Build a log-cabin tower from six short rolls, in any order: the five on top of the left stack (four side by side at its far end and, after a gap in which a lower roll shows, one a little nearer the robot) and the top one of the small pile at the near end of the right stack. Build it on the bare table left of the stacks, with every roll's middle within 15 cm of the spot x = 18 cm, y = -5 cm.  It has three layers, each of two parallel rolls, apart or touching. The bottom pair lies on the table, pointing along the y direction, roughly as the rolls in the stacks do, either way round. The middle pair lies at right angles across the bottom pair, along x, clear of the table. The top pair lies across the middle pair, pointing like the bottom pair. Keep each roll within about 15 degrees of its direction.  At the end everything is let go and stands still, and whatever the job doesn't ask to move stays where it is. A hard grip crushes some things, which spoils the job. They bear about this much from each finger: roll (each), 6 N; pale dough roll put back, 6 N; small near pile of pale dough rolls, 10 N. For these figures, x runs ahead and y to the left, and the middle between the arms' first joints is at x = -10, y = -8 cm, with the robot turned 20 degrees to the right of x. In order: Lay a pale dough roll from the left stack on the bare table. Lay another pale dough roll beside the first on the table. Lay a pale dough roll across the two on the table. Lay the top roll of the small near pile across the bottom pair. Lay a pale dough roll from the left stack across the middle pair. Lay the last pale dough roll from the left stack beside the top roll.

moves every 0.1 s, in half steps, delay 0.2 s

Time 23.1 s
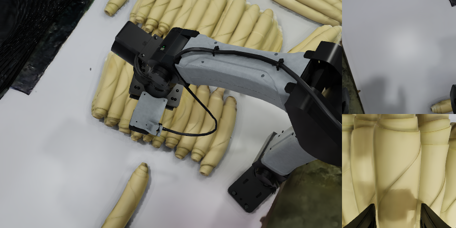C573 R482686317476597508405475520045 L409627244470590533574500568098

hold
R501502498498502499492
R500502500498502499492
R500500500500500500495
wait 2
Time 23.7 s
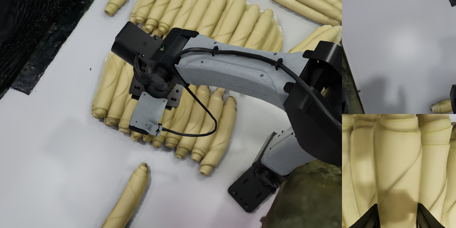C573 R482686317476597507405475521038 L409627244470590533574500568098

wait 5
R501476498
R501452498500500500500
R491432485500504500500
R481418472502506501500
R483434473503506503500
R497458482503506500500
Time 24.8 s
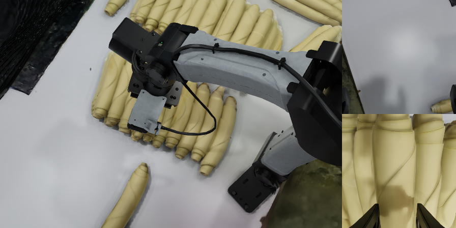C573 R482682316477597506405477521037 L409627244470590533574500568098

R507476498504506498500
R506480502503504500500
R499480504504504501500
R498478506505502504500
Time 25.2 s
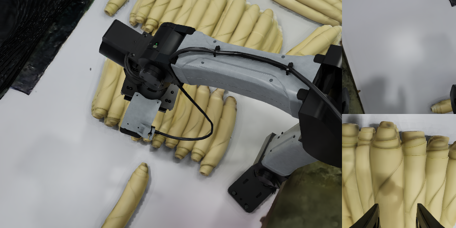C573 R480678313478597506405477523037 L409627244470590533574500568098

R495480506505502504500
R497486503
R499492502
hold
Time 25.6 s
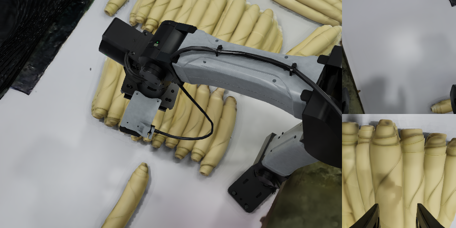C573 R480676313478597507406477524037 L409627244470590533574500568098

hold
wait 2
R508510506501496496509
R516520513499496492509
R522528518497494487506
